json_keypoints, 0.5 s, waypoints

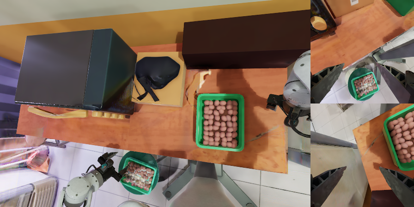R 337 -271 217, -22 -21 -95, 36 89 -28, 81. L 113 394 101, 35 -23 -91, -56 -83 -1, 83. Camera 290 -6 855, 13 30 -95, 3 -95 -30
{"right": {"points": [363.5, -246.2, 331.8, 318.3, -316.0, 231.5, 355.2, -225.9, 203.4]}, "left": {"points": [71.6, 421.4, 209.9, 84.8, 351.3, 100.6, 142.2, 436.3, 101.1]}}

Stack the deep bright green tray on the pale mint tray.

{"right": {"points": [363.7, -246.1, 331.9, 318.1, -316.5, 231.9, 355.5, -225.3, 203.4]}, "left": {"points": [39.3, 469.4, 91.3, 49.2, 415.3, -27.1, 112.1, 495.3, -13.8]}}
